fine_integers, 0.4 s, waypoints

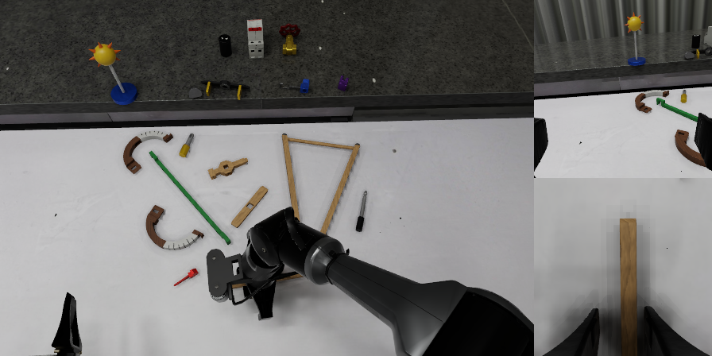R 245 2 14, -4 25 -97, 99 11 -2, 27. L 188 300 189, 100 2 -7, 1 -100 -10, 100. Camera 91 -23 710, 48 -2 -88, -5 -100 0
24484,212,1434,-19558,-21873,-2317,2658,18764,29970,18948,-22444,860,-20805,9980

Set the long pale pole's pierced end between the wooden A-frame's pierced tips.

24652,511,1447,-19495,-21977,-2579,2223,18766,29969,18949,-22445,857,-20807,9980
